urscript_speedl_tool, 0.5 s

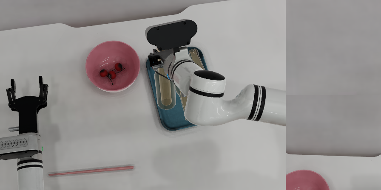R 48 855 394, -16 79 59, 97 1 26, 27. L -293 907 329, -15 7 99, 99 6 14, 62. Camera 1033, 0 95 31, 100 0 0

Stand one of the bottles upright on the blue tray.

speedl(in_tool([-0.064, 0.001, -0.088, 0.13, 0.56, -0.10]), a=5) # right
rq_move(191) # right
speedl(in_tool([0.000, 0.000, 0.000, 0.00, 0.00, 0.00]), a=5) # left
rq_move(0) # left
